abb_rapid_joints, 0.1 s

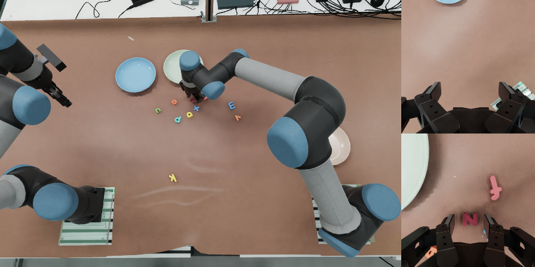R joints -139 -39 68 -119 -90 80, 489 89 28, 0 0 -100, -62 -78 0, 44. L joints -205 -116 116 -90 -89 18, 337 522 332, 0 2 -100, -68 -73 -2, 85. Camera -50 36 1046, 33 2 -94, 0 -100 -2
T_ROB_R: MoveAbsJ [-138.5,-39.1,68.1,-119.0,-90.0,80.3], vmax, fine, tool0;
T_ROB_R: g_MoveTo 44.2;
T_ROB_L: MoveAbsJ [-204.7,-115.5,115.6,-89.6,-88.8,18.1], vmax, fine, tool0;
T_ROB_L: g_MoveTo 84.9;

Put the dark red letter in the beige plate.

T_ROB_R: MoveAbsJ [-138.5,-38.6,68.3,-119.4,-90.0,80.3], vmax, fine, tool0;
T_ROB_R: g_MoveTo 44.3;
